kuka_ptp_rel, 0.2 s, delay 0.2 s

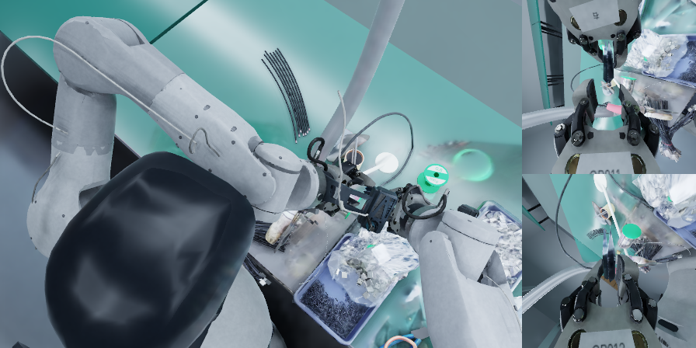R joints 71 -47 -59 -112 155 42 -7, 428 -131 271, 39 51 -77, -79 -26 -56, 21. L joints -44 -70 12 -116 -5 17 -53, 385 -82 307, 64 -38 -67, -76 -21 -61, 38. Camera 17 -169 1094, 31 28 -91, 67 -74 0

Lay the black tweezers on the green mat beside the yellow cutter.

R: PTP_REL {A1 0.05, A2 -0.06, A3 0.00, A4 0.00, A5 0.00, A6 -0.03, A7 0.00}
R: GRIP(14.7)
L: PTP_REL {A1 0.95, A2 -1.60, A3 1.10, A4 1.36, A5 0.83, A6 0.43, A7 0.50}
L: GRIP(39.2)
